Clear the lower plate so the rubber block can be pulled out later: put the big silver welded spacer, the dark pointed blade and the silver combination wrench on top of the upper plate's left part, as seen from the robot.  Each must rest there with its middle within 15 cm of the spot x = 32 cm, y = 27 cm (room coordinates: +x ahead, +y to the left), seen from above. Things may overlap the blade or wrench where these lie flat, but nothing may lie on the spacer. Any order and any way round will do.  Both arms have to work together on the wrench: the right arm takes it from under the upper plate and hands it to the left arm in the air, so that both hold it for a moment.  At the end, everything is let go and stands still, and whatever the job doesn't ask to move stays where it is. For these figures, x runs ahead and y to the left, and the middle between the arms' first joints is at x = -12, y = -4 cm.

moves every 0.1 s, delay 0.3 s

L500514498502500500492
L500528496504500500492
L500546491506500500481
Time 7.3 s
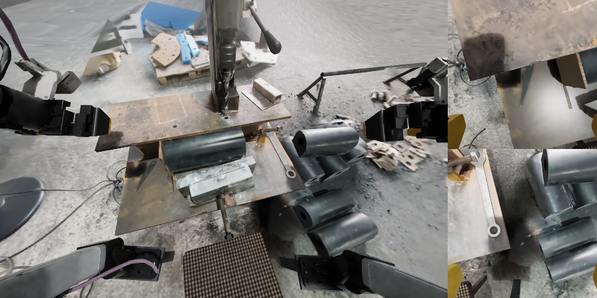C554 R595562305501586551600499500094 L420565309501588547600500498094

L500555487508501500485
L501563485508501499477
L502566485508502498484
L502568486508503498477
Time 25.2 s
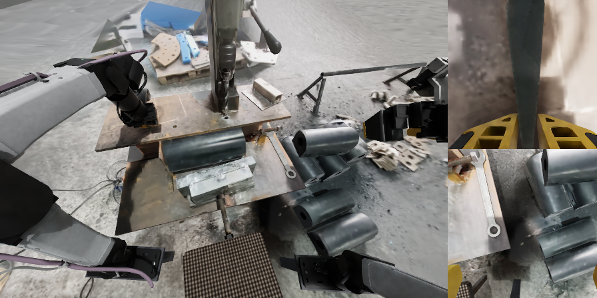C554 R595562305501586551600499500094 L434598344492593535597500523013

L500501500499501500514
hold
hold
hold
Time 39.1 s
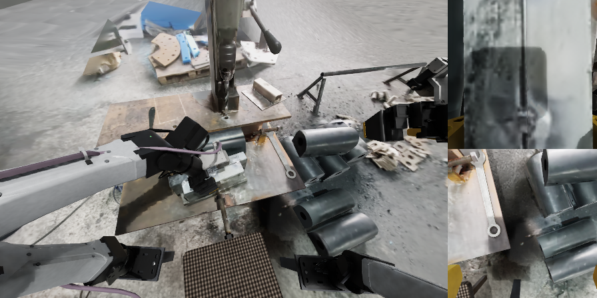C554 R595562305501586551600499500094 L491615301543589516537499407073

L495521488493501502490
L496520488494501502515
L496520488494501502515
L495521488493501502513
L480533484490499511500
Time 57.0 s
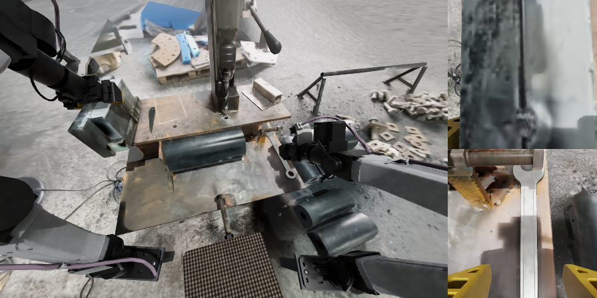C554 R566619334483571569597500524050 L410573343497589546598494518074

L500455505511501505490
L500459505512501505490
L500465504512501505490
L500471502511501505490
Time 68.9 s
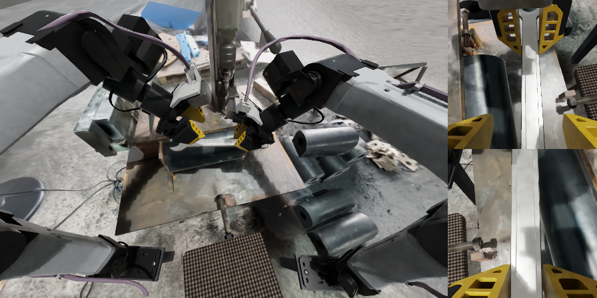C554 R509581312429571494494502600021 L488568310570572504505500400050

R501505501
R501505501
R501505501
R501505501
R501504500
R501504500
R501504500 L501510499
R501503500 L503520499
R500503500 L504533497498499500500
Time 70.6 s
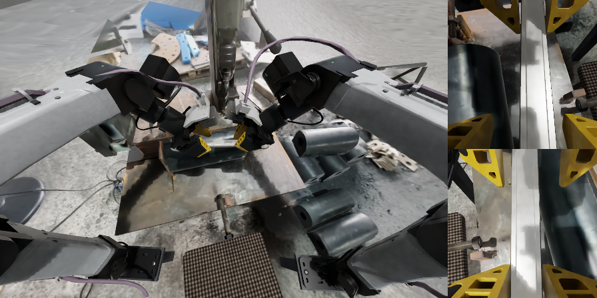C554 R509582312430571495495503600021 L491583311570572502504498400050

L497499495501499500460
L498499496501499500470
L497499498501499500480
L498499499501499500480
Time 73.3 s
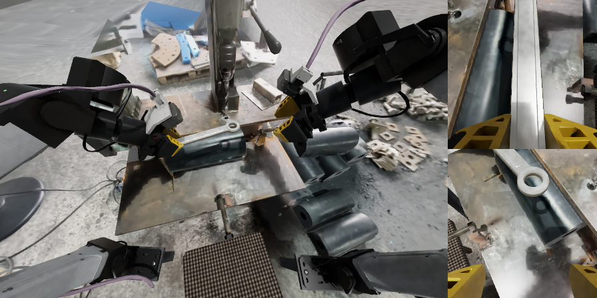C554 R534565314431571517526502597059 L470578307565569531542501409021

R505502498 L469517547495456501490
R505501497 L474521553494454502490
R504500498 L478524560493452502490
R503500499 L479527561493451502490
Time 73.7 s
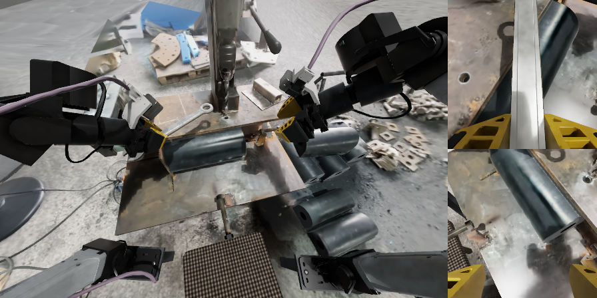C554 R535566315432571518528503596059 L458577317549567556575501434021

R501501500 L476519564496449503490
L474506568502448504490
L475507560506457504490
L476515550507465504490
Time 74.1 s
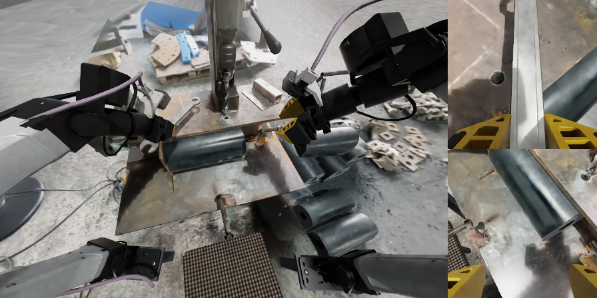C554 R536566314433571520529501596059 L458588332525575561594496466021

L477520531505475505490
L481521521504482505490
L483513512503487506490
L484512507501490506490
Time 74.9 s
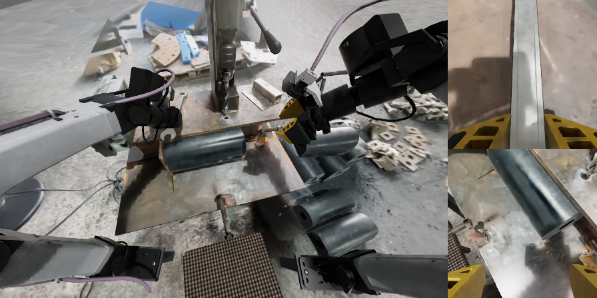C554 R536566314433572520529501596059 L456595349506572569600494498021

L486507505501492507490
L488504503501493506490
L490501502501495504490
L492501502501496503490
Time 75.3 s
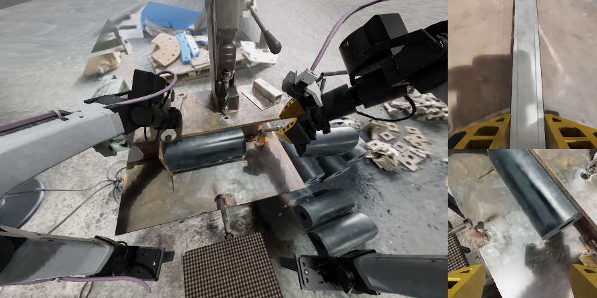C554 R536566314433572520529501596059 L455597350502573569600497501021

L495500501500498502490
L497500500
hold
hold
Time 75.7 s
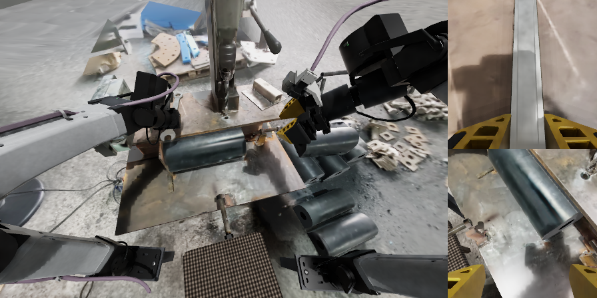C554 R536566314433572520529501596059 L452597351496572569600500505021

hold
L501499500500500500526
L501499500500500500526
L500499500500500500520
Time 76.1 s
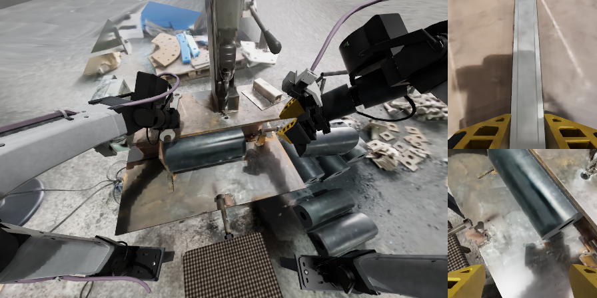C554 R536566314433572520529501596059 L452597351496572569600501506021

hold
hold
L502500500
L502486496
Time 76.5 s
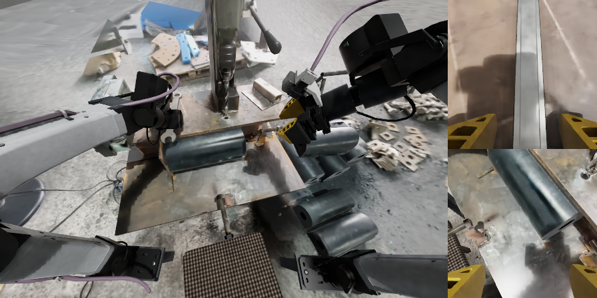C554 R536566314433572520529501596059 L452597351495571570600501507045

L502473491
L503454478
L505439467503501498500
L505436461505500498508
L504440462505499498508
L501459469503499499506
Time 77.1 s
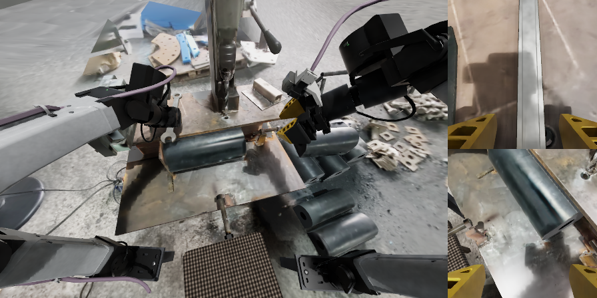C554 R536566314433572520529501596059 L452588344495575566600502505045

L500472477
L499487487
L499495494
L498499498
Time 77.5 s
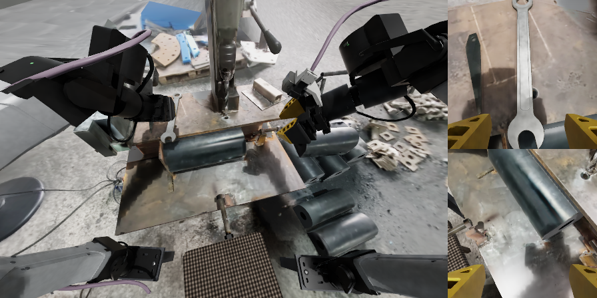C554 R536566314433572520529501596059 L454571333497572570600500504055

L498500498
L499500498
L499500498
L499499498
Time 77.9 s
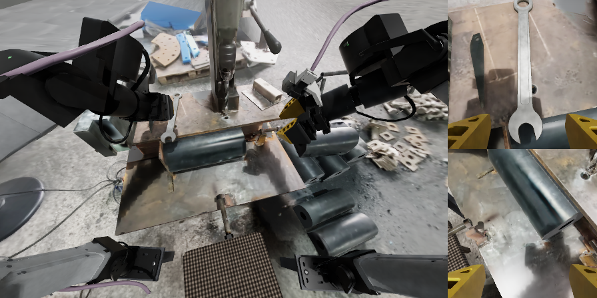C554 R536566314433572520529501596059 L454569332497571570600500505055

L499499499
hold
hold
hold
hold
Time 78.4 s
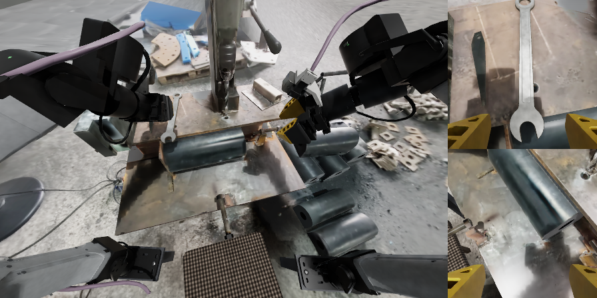C554 R536566314433572520529501596059 L453570331496572570600501505055

hold
hold
hold
hold
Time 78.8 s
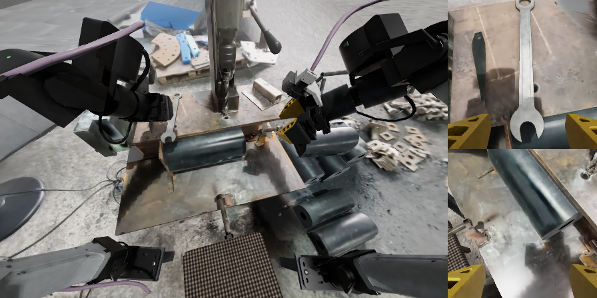C554 R536566314433572520529501596059 L453569331496572570600501505055

hold
hold
hold
hold
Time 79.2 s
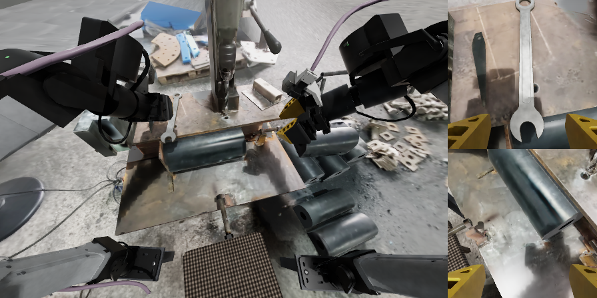C554 R536566314433572520529501596059 L453569331496571570600500505055

hold
hold
hold
hold
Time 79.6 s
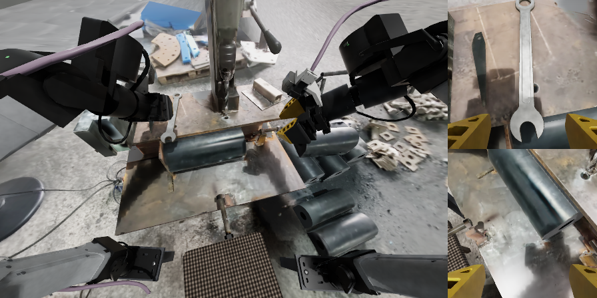C554 R536566314433572520529501596059 L453569331496571570600500505055

done
